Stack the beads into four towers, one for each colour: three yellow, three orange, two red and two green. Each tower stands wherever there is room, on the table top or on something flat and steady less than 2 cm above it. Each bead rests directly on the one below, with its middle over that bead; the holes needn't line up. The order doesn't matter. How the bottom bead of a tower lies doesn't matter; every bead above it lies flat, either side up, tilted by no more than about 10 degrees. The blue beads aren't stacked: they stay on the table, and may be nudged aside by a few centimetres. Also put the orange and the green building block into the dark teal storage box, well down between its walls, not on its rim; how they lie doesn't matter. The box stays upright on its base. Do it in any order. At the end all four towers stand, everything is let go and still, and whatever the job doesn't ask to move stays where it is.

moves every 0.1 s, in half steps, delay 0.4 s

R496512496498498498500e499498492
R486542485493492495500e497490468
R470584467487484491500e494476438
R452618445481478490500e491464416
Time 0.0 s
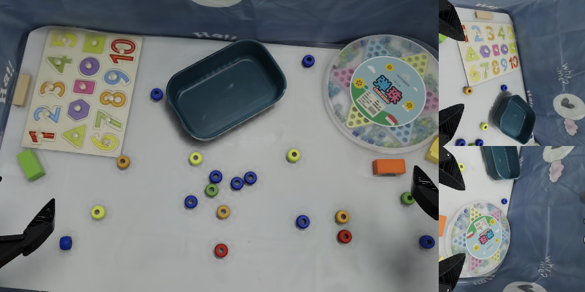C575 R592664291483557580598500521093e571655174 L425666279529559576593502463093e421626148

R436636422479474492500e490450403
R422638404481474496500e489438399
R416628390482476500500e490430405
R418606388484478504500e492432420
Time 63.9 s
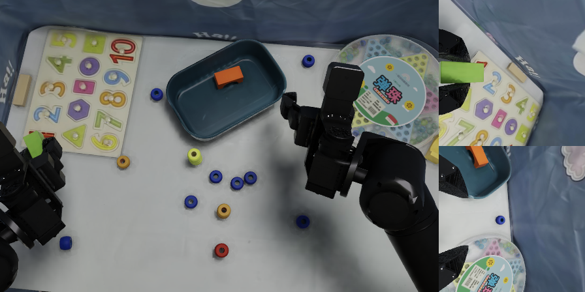C575 R549688327512572568598500483073e590651218 L411697304465572560587501550030e411650186

L550496519
L559498522500504500490
L577498526500506498490
L548500517
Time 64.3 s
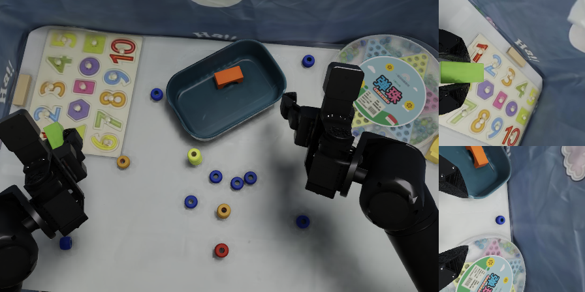C575 R549688327512572568598500483073e590651218 L422695307467572561588500548030e415653192

L552500519500504498490
L561500522
L577500526500506500490
L552502517
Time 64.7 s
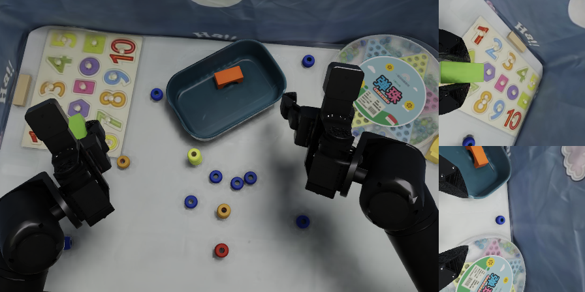C575 R549688327512572568598500483073e590651218 L433694312468572562589500546030e421657198

L550500517
L558500520500502500490
L577500526502506498490e528506537
L548500517e509502527
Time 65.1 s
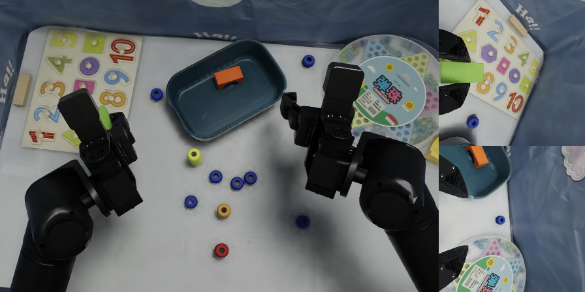C575 R549688327512572568598500483073e590651218 L444694316469572562590500544030e427659204

L548500517500504500490
L559500522
L575498524500504498490
L552500517
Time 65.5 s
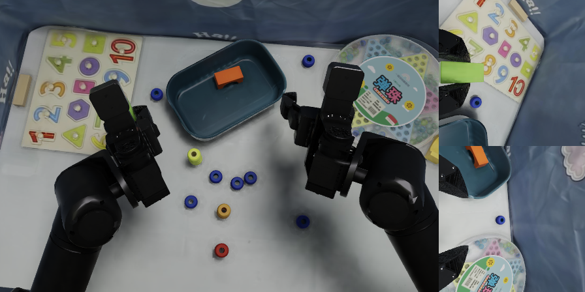C575 R549688327512572568598500483073e590651218 L455694320471572563591500542030e433660209

L548500517500504500490e513498531
L559500522e518496538
L571498525500506500490
L548498517
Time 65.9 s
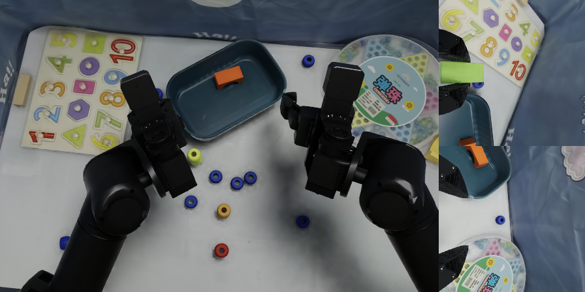C575 R549688327512572568598500483073e590651218 L466694323472572564592500540030e438661216

L548502517
L561504522500502500490
L577504524500506498490e529488543
L548502517e504490538
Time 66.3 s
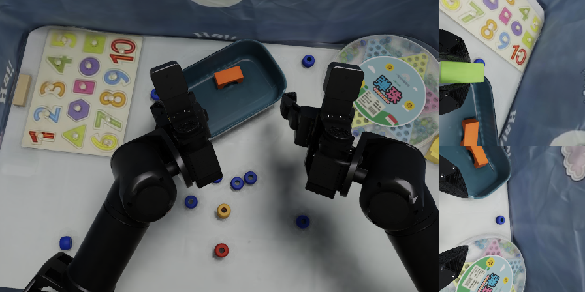C575 R549688327512572568598500483073e590651218 L477694327474572564593500537030e443660222

L536522514
L540542516500504502490
L550548513
L529528509e500492524
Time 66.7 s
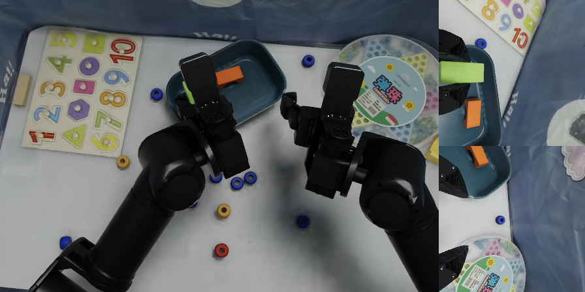C575 R549688327512572568598500483073e590651218 L489695331476572565593499536030e449658228

L514528503e486494522
L501532506
L502538500500504502490
L502530502
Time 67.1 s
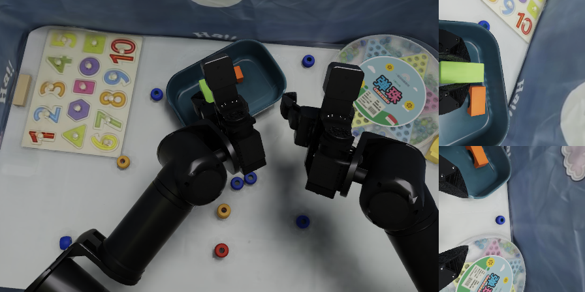C575 R549688327512572568598500483073e590651218 L496702334477572565594500534030e452657232

L500520500e486496516
L500518498e482494518
L496512502
L496514500
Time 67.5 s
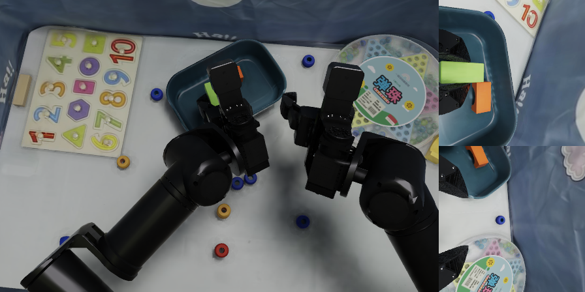C575 R549688327512572568598500483073e590651218 L498708335478572566595500533030e450656235

L498512502
L498512502
L500510500e488494515
L502510500e484492518
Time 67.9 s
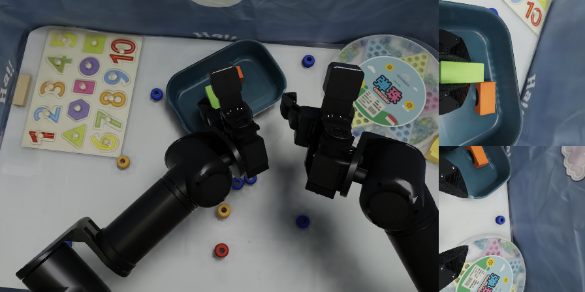C575 R549688327512572568598500483073e590651218 L498711335478572566595500532030e449656237

L494506503502500502515
L496504500500500502515
L498502500500500500512
L498502500500500500505
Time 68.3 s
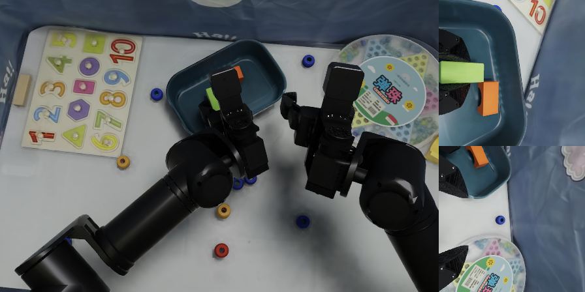C575 R549688327512572568598500483073e590651218 L499713335478572565595499533030e448655238

hold
hold
hold
hold
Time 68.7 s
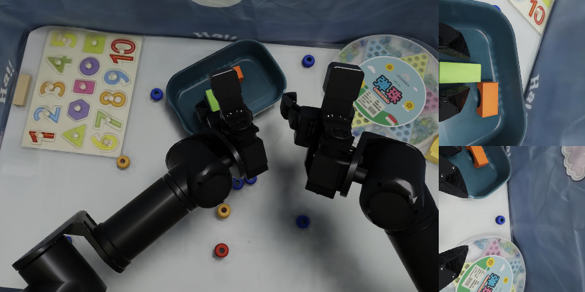C575 R549688327512572568598500483073e590651218 L498714335478572566595500533043e447655239

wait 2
L498478500
L498456500
L483430492500500500500
L466416479498500498500
L451436471498500498500
L444462466498500498500
L440478460496500498500
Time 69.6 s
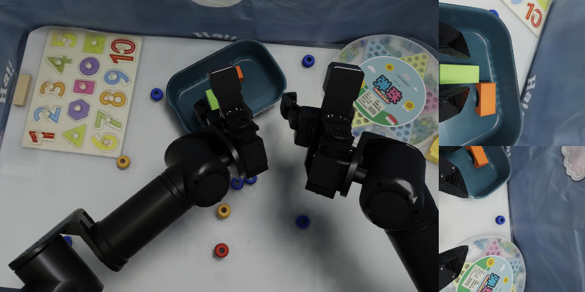C575 R549688327512572568598500483073e590651218 L497709334477573565595500533044e445655239

L462484478
L462490478498500500500
L452494465496500498500
L436494460496500500500
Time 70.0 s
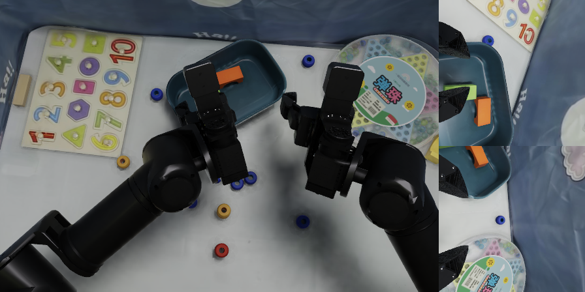C575 R549688327512572568598500483073e590651218 L488698327479575563595500532044e435655236

L459496474
L459498474496498498500e484506459
L448498465e473502453
L435500458496498498500
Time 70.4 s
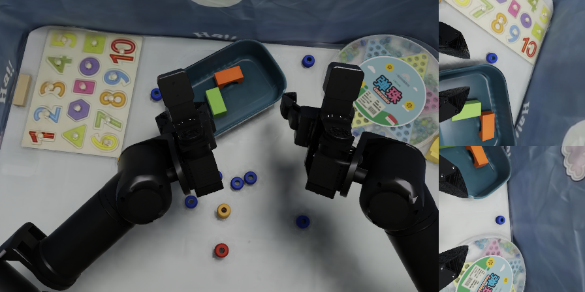C575 R549688327512572568598500483073e590651218 L479696321479576561595500532044e427656230

L459502474
L459504476498500500500
L450510465496500498500e471494451
L435514458e464490441
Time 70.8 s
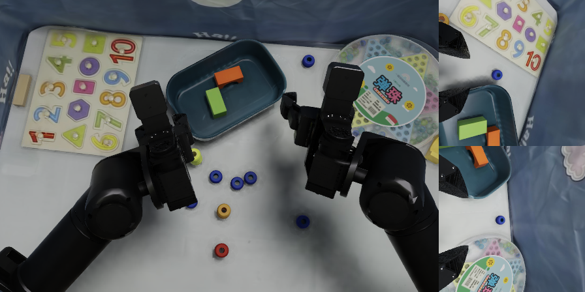C575 R549688327512572568598500483073e590651218 L470696314480578559595500532044e422656221

L459508474
L463516478496500500500
L465524475
L457528474496498500500e484490459
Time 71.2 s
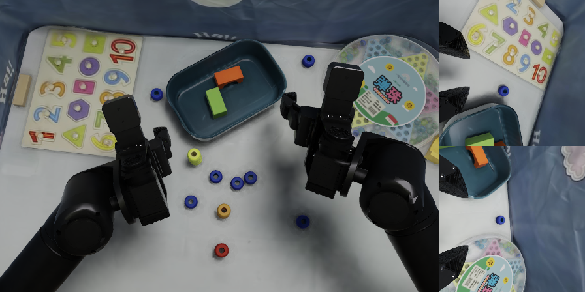C575 R549688327512572568598500483073e590651218 L461698308481580557595500532044e414655213

L467524477e492494465
L481512490
L489514495498500500500
L492516499
